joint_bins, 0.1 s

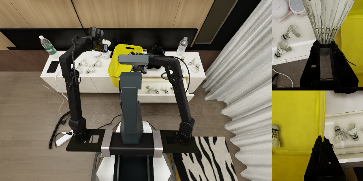R joints 57 113 -111 47 -49 49, 399 -42 184, 57 -3 -82, -14 -99 -6, 3. L joints -20 100 -119 41 12 0, 514 217 269, 63 -12 -77, -17 -98 1, 16. Camera -198 -29 950, 48 1 -88, 2 -100 0

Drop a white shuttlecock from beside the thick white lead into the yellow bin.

128 128 128 128 128 128 0 123 133 123 129 132 129 0
